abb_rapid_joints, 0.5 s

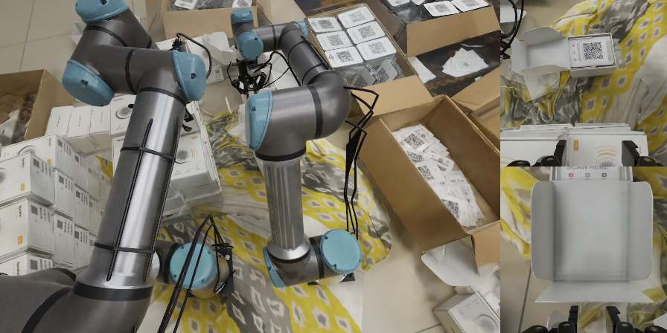R joints 96 -54 69 -91 -92 -9, 646 -14 135, -24 -6 -97, -26 97 0, 29. L joints 76 -110 97 -84 -104 -113, 372 181 410, 4 -25 -97, -99 -15 0, 56. Camera -111 41 973, 46 -2 -89, -9 -100 -2
T_ROB_R: MoveAbsJ [95.6,-54.2,68.7,-90.7,-92.3,-9.0], vmax, fine, tool0;
T_ROB_R: g_MoveTo 29.4;
T_ROB_L: MoveAbsJ [76.3,-109.9,97.5,-83.5,-103.7,-113.3], vmax, fine, tool0;
T_ROB_L: g_MoveTo 56.0;

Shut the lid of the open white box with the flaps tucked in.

T_ROB_R: MoveAbsJ [92.0,-51.7,59.8,-72.4,-95.9,-11.6], vmax, fine, tool0;
T_ROB_R: g_MoveTo 30.1;
